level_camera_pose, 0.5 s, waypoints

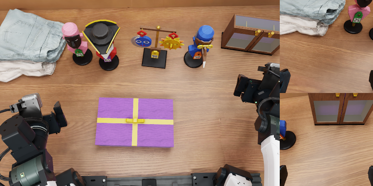R 366 695 286, 13 60 79, 98 2 -17, 89. L -293 694 193, -17 57 80, 98 -1 22, 90. Camera 899, 0 94 33, 100 0 0
R591674321513560579598502483089 L427674298483557580598499522090

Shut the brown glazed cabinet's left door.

R587674308512559580599500485090 L427674298483557580598499521090
